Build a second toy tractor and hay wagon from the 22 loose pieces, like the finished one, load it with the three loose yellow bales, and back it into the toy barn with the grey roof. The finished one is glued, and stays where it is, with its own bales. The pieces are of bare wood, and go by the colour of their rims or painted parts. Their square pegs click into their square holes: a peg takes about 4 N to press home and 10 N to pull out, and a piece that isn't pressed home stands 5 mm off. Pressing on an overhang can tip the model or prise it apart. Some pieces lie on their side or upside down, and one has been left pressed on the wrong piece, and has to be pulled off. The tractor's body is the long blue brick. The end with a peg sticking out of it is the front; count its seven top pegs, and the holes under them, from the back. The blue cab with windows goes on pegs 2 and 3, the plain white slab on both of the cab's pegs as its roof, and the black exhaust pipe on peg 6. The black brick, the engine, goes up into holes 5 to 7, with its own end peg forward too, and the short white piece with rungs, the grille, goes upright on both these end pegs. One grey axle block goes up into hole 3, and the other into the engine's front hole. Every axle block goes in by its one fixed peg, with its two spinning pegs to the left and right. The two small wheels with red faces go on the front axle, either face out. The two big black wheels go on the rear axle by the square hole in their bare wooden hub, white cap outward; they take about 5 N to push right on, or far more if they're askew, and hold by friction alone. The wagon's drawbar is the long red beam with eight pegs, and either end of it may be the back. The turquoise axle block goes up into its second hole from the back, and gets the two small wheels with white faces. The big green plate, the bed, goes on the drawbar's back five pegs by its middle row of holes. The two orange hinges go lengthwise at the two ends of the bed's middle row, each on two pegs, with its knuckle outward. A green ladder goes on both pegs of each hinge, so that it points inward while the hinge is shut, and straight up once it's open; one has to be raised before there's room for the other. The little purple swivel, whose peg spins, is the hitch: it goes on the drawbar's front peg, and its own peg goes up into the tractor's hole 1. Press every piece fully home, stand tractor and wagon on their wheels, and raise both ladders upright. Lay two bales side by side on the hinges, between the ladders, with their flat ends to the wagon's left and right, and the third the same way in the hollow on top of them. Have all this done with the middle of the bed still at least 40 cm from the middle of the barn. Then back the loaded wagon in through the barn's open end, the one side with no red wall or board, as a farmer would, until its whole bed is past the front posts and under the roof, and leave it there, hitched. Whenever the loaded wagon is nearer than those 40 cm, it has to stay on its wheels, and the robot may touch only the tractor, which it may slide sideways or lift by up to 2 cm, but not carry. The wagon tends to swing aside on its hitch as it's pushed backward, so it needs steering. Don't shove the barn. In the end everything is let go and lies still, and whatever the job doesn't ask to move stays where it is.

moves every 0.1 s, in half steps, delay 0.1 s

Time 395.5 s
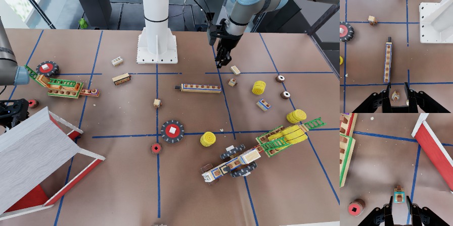C565 R344666306499600500520500402042 L567635385500600500496500600045

R501536502500500500495
R501522502500500500495
R501512502500500500487
R501506502500500500487
R501504502500500500487
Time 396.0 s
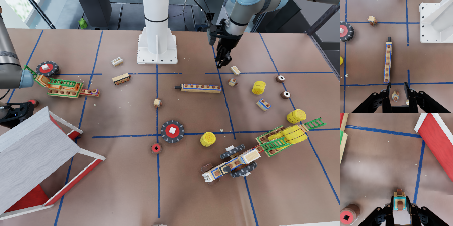C565 R344671306499600500519500402037 L567635385500600500496500600045

hold
R501500502500500500492
R499500503500500500492
R499500503500500500492
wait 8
R505468508
R512436519
R535412558501496502490
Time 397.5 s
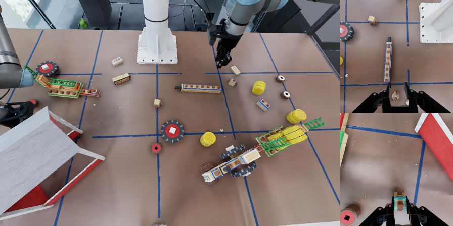C565 R344671307499600500520500402032 L567635385500600500496500600045

R556394595
R582396628500492500490
R603402653500490500490
R622414661500488500490
R636422664500486500490
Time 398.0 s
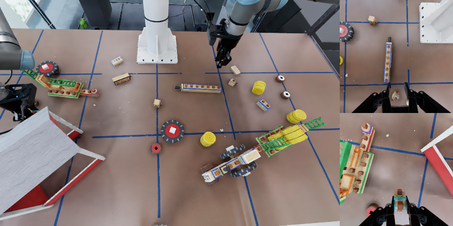C565 R353657321499600500522500403032 L567635385500600500496500600045

R652434659500484500490
R665442653500482500490
R676454641502482499490
R687462632502482499490
R695470619502482499490
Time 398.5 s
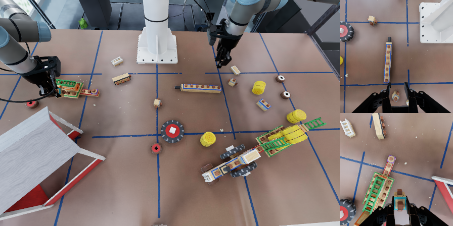C565 R377647344499600500531500405032 L567635385500600500496500600045

R703478610502482499490
R710484598499480498490
R715490590499480498490
R721500577499480498490
R724506568500482500490
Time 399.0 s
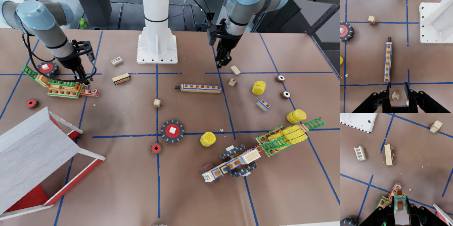C565 R407644360500600500540500408032 L567635385500600500496500600045

R725522539500482500490
R724538516500484500490
R693564464500484500490
R664586419500486500490
R615598386500488500490
